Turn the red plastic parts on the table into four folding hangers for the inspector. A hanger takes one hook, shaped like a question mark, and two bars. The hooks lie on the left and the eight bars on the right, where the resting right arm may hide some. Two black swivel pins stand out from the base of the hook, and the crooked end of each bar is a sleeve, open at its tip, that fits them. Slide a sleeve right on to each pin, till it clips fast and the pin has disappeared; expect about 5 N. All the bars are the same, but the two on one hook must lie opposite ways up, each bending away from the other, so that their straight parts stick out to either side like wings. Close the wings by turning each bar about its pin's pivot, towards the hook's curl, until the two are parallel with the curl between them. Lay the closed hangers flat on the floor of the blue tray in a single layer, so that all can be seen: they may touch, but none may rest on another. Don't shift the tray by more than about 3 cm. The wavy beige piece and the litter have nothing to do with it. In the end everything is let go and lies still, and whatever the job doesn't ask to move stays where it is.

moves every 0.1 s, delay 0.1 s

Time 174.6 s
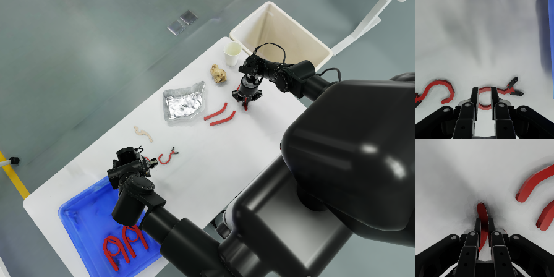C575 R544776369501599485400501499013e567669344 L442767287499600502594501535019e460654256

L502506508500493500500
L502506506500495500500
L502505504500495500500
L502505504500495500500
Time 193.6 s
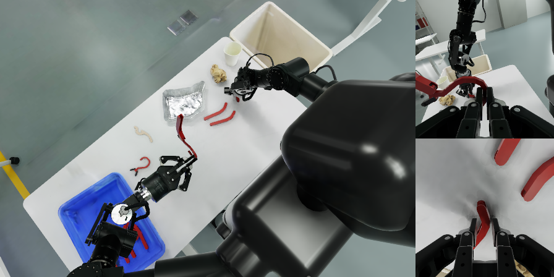C575 R536775381501597525400500502019e561664343 L494693291575521563444470577008e447637211

R499501498500500500486
R499501498500500500487
R499501498500500500487
R499501498
R499501498
R499501498
R499501498
R499501498
R499490498
R499480498
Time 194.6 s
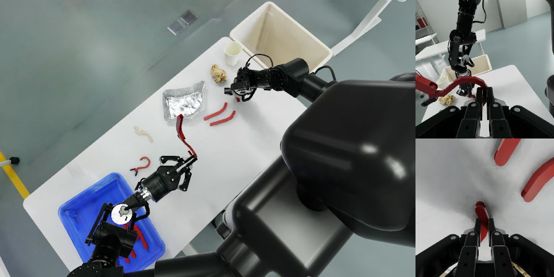C575 R536775380501597525400501502013e561662343 L494693291575521563444470577008e447637211

R492468498499500505490
R485462494499499510490
R477460486497498515490
R471460478495498518490e518461516
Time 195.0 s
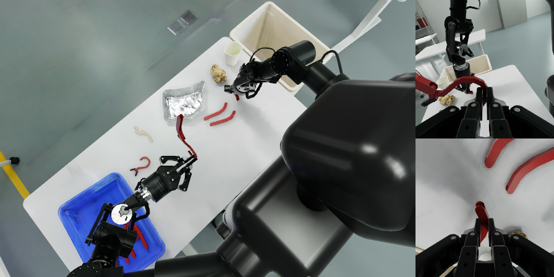C575 R531761376489597522401488500013e562647349 L494693291575521563444470577008e447637211

R468461475495498518490e521468514
R467463475494498518490
R467464473493497518490
R466464472492496518490
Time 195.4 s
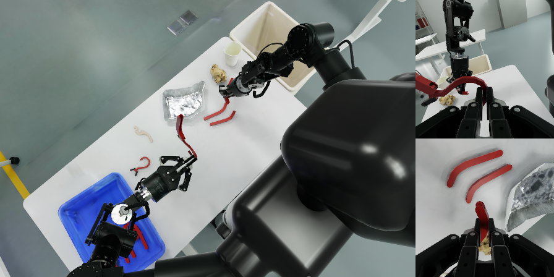C575 R520748366466593514406466498013e568637353 L494693291575521563444470577008e447637211

R466465471491496518490
R466466471491496517490
R467467471490496516490
R466467471490496516490
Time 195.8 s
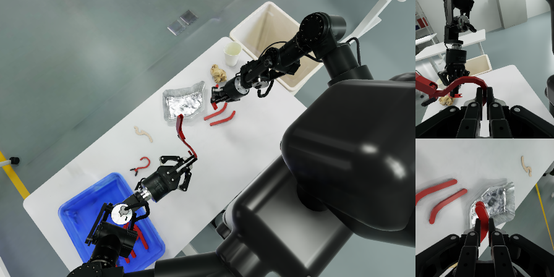C575 R506734353443582499418443499013e573632355 L494693291575521563444470577008e447637211

R468468472489496516490
R469469471488496515490
R471473473488496515490
R472473473488496515490
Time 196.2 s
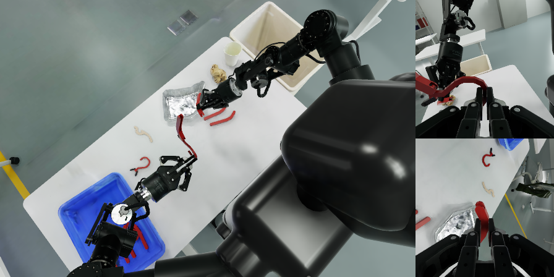C575 R493721342427566482433426505013e575632356 L494693291575521563444470577008e447637211

R475476474488497514490
R475476475487497514490
R478478477487497513490
R479479478487497513490e499525500
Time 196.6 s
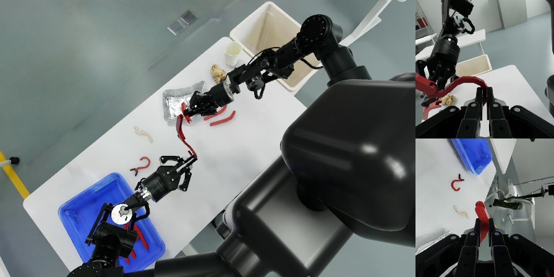C575 R482709330415541467451415518013e574639356 L494693291575521563444470577008e447637211

R481481478486497514490e500529499
R484484481485498513490
R487486481485498512490
R487485482485498513490
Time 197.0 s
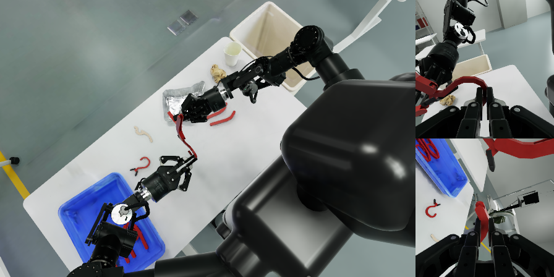C575 R475703323411519458465412532013e573649355 L494693291575521563444470577008e447637211

R491489485487499510490e503535492
R494492487489499508490e507534492
R499497493492500505490
R501499494496501502490
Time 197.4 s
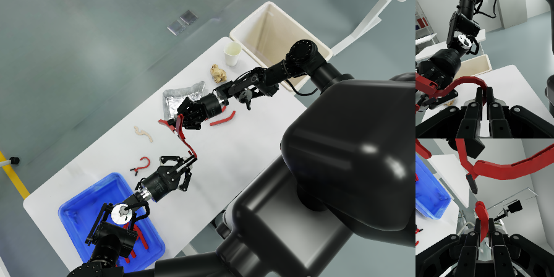C575 R472699318411499454477415547013e574660352 L494693291575521563444470577008e447637211

R501497496
R500497498e508510499
R499498501e507509499
R500500503
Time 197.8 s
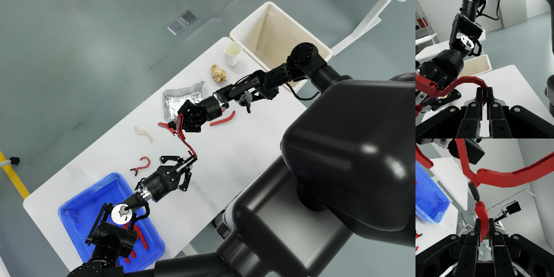C575 R472698316411497454478415548013e575663351 L494693291575521563444470577008e447637211

hold
hold
R501499499498500500490
R503499498496499498490
